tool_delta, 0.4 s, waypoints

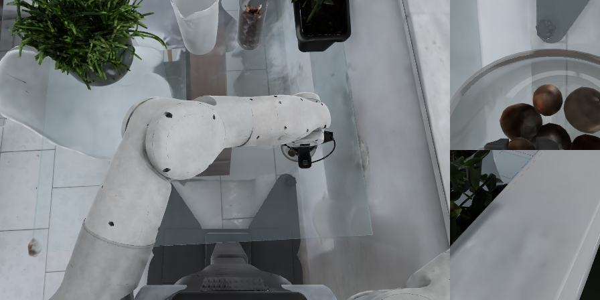R 514 446 404, -41 56 72, 87 -1 49, 79. L 222 807 200, 24 97 2, -97 24 0, 13. Camera 855, 0 97 22, 100 0 0

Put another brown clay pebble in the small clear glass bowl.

R500500500500500500501 L500506471501500500516
